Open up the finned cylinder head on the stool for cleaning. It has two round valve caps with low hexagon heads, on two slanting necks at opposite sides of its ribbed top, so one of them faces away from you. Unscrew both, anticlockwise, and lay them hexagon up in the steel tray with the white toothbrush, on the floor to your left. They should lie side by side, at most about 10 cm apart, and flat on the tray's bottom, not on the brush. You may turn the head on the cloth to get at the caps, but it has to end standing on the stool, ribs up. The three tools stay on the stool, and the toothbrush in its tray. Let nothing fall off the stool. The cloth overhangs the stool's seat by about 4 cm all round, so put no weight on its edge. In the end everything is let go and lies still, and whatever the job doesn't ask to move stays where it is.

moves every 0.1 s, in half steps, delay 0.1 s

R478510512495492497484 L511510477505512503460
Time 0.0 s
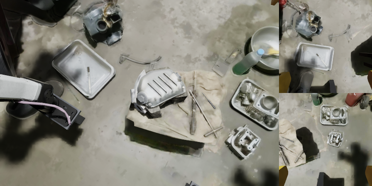C574 R604594258526588541586499449094 L443597354524589538586498449094

R458522523489484497484 L520520456512524505460
R440530532486478495492 L527522435518534508462
R438528532486478493500 L529516429525540508481
R438526532487480491500 L529520429525542510491
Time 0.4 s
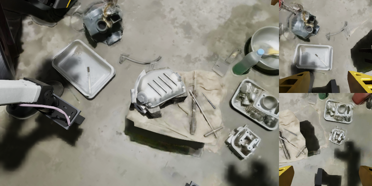C574 R596599263521591537592495460079 L447602347527588538580501440041

R440524532487480491500 L530526431526542512500
R440528534487480491500 L528530433524540514500
R441530536485480491500 L527528435526536514500
R441534537484480494500 L526528440528534514500
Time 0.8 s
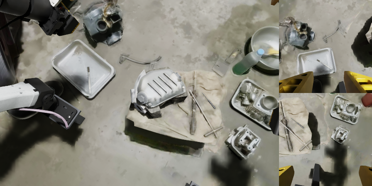C574 R582604269518593532597488479079 L454608332534585541559515420036

R441534537486480493500 L525528442528532514500
R439536536486480495500 L526530446530528513500
R437534537486478495500 L527528450530524511500
R438534540487478497500 L512514474522510507500
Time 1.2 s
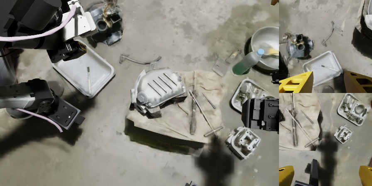C574 R571611275516596525599485496079 L460614319540581542534530411036

R438532540489476497500 L500502500515494502500
R437528543491476496500 L495492514512488497500
R433524544491474498500 L497492511507492496500
R434522548494474500500 L498494507505494497500
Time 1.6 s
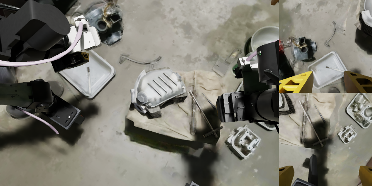C574 R560619280514598516598484513079 L460615318538580547534535413036

R433518552496472501500 L501494504503496497500
R428516551496470501500 L501496504
R424516552495468503500
R424518550495468505500
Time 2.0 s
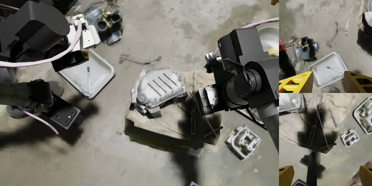C574 R549624286513599511595484528079 L460614319538579549536536414036

R424520550494468508500
R422520549494466508500
R417520548492466508500
R416522544492464510500
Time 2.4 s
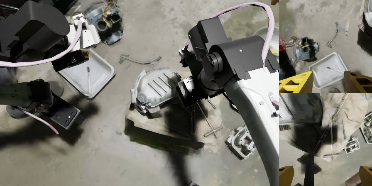C574 R538630294511599507589487544079 L460614319538579549536536414036

R416522544492464510500
R423520540492466510500
R431518536494470510500
R439514530495474512500
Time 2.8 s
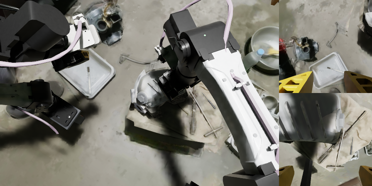C574 R527636300507600503580492559079 L460614319538579549536536414036

R457504519498482509500
R461500516498484509500
R463500516498486509500
R461502518500486508500
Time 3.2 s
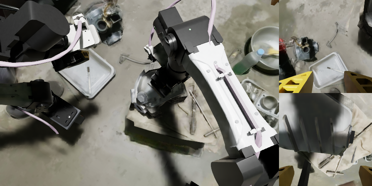C574 R523637303505600501576495565079 L460614319538579549536536414036

R467504515498488509500
R468502512498490507500
R470500514500490508500
R468502512500490508500
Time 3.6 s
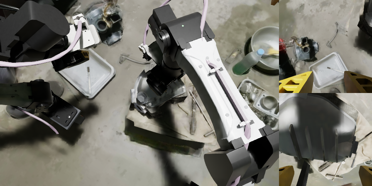C574 R520639304504600499573497568079 L460614319538579549536536414036

R468502510500490508500
R473500509500492506500
R479498505500494506500
R483496504501496506500
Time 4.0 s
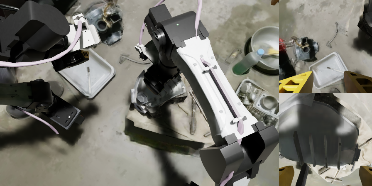C574 R518640305504600499571498570079 L460614319538579549536536414036

R485494506501496506500
R484494504501496506500
R484494504501496506500
R486496503
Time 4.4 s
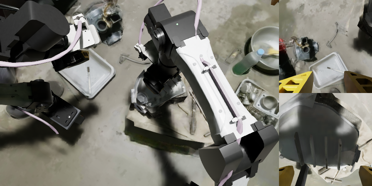C574 R517640306503600499570499571079 L460614319538579549536536414036

R490498502
R496500501
hold
hold
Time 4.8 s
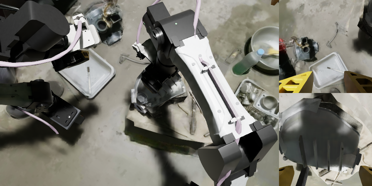C574 R516639306501600499570500572079 L460614319538579549536536414036

hold
R497518495 L510510481507510502500
R491536488 L519520462514520505500
R496532483 L525532450521524509500
R500508484 L523536453526520512500
